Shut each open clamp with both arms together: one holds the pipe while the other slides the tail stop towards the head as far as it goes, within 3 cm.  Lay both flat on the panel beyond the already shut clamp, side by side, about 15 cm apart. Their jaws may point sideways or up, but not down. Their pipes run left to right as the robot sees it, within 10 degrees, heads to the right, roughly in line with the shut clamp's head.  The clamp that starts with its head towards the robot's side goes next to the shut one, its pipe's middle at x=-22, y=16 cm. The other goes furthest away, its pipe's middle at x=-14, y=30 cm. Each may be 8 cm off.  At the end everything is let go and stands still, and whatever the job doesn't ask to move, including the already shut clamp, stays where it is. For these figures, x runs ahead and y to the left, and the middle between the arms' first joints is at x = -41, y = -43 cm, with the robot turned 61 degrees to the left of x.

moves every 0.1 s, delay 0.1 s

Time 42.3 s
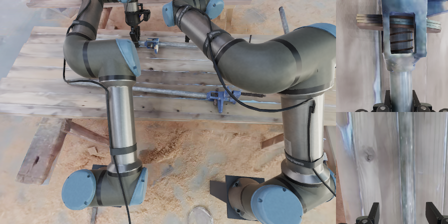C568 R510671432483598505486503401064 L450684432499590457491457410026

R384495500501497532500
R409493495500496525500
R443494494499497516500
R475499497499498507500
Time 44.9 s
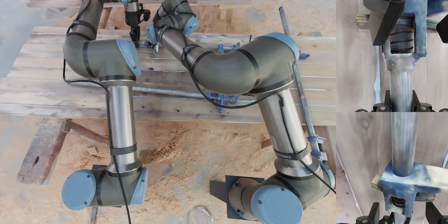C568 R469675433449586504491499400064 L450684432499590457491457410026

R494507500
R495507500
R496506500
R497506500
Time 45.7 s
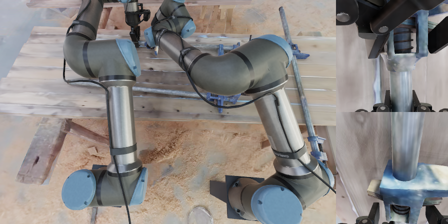C568 R467679433449586504491499400064 L450684432499590457491457410026

R497503500
R498503500
R498503500
R498502499
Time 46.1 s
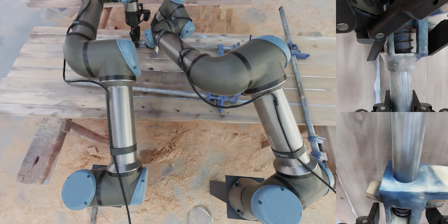C568 R466680433449586504491500400064 L450684432499590457491457410026

R498503499
R498503499
R498503500
R498503500
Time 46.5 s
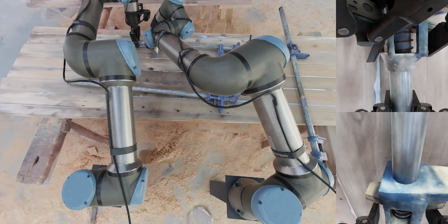C568 R466681433449586504491500400064 L450684432499590457491457410026

R498503500
R498503499
R497503500
R497503500
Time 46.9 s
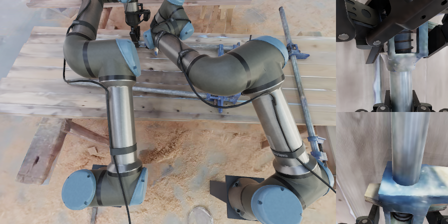C568 R465682433449586504491500400064 L450684432499590457491457410026

R498502500
R499500499500500501460
R499500499500500501460
R500500499500500500460
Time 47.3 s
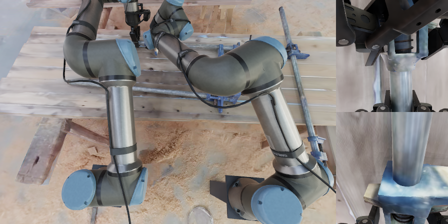C568 R465682433449586504491499400049 L450684432499590457491457410026

R500499500500500500460
R501500500500500500460
R500499500500500500460
R500499500501500500460
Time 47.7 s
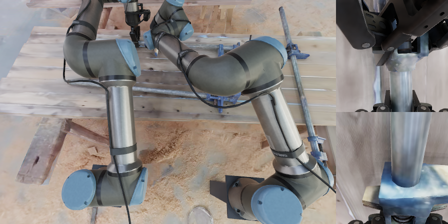C568 R465682433449586504491499400041 L450684432499590457491457410026

R500499500500500500460
hold
hold
hold
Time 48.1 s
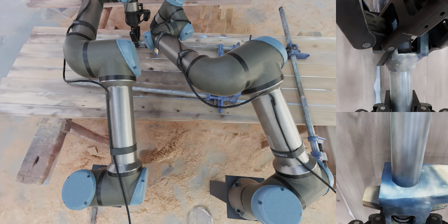C568 R465682433449586504491499400041 L450684432499590457491457410026

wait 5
R501500500
R503500500
R506500500
R510500499
R514500499
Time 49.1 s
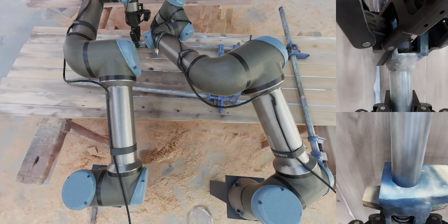C568 R466682433448586504491499400041 L450684432499590457491457410026

R517500499
R518501499
R518501499
R518501499
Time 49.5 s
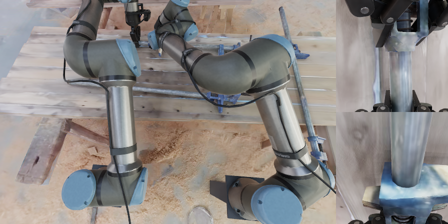C568 R471682432448586504491499400041 L450684432499590457491457410026

R518501499
R519501499
R519501499
R519501499
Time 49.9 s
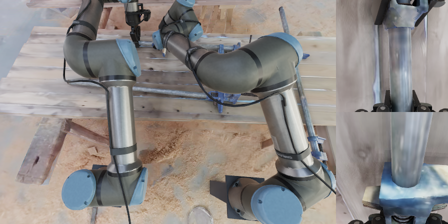C568 R477683432448585504491499400041 L450684432499590457491457410026

R518501499
R518501499
R519501499
R519501499
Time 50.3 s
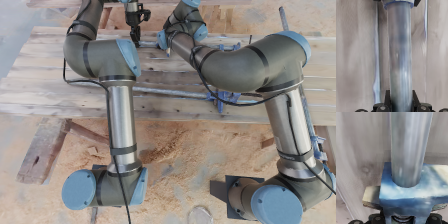C568 R483683431448585504491499400041 L450684432499590457491457410026

R519501499
R518501499
R519501499
R519501499
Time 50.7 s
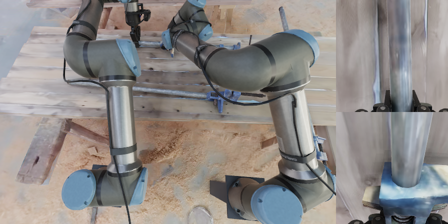C568 R489683431448585504491499400041 L450684432499590457491457410026

R519501499
R518501499
R519501499
R519501499
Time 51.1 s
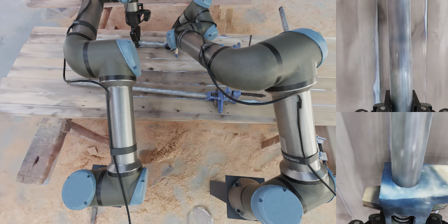C568 R495683430448585504491499400041 L450684432499590457491457410026

R519501499
R518501499
R519501499
R519501499
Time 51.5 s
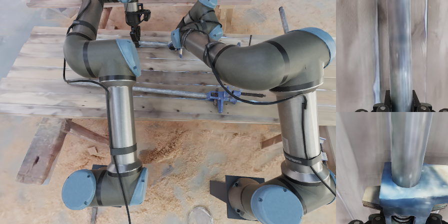C568 R501683429448585504491499400041 L450684432499590457491457410026

R519501499
R519501499
R519501499
R519501499
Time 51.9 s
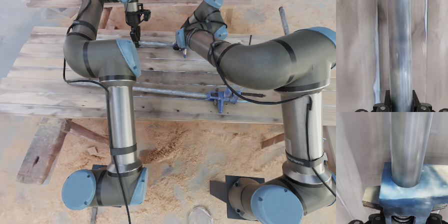C568 R507684429448585504491499400041 L450684432499590457491457410026

R519501499
R519501499
R520501499
R520501499
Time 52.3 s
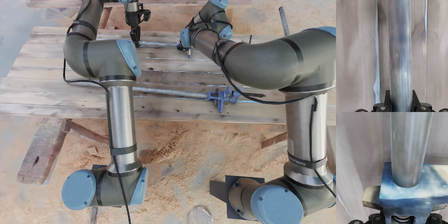C568 R512684428448585504491499400041 L450684432499590457491457410026

R519501499
R519502499
R519502499
R520502499
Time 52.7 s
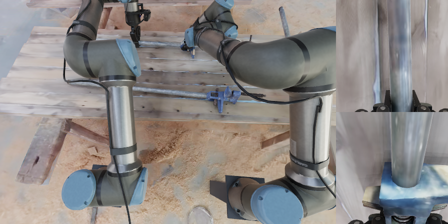C568 R518684428448585504491499400041 L450684432499590457491457410026

R520502499
R520502499
R520502499
R520502499
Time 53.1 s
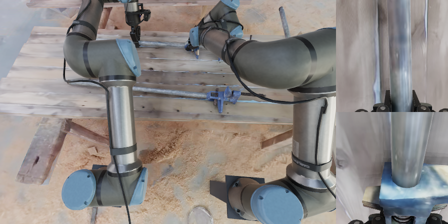C568 R524684427448585504491499400041 L450684432499590457491457410026

R520502499
R520502499
R520502498
R520502498
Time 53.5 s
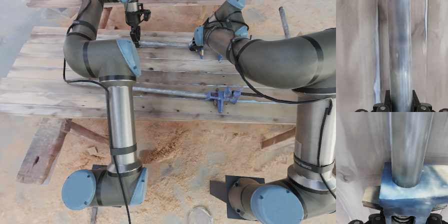C568 R530684427448585504491499400041 L450684432499590457491457410026

R519502498
R518502499
R518502499
R517502499
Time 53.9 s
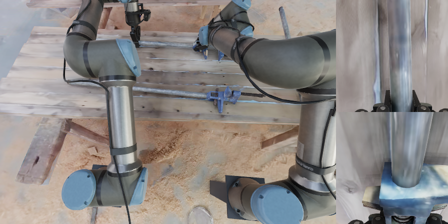C568 R536685426448585504491499400041 L450684432499590457491457410026

R516502499
R514502499
R511502499
R511502499
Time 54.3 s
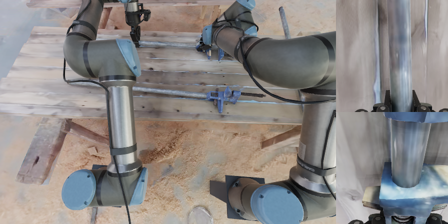C568 R540685426448585504491499400041 L450684432499590457491457410026

R511502499
R511502499
R510502499
R510502499
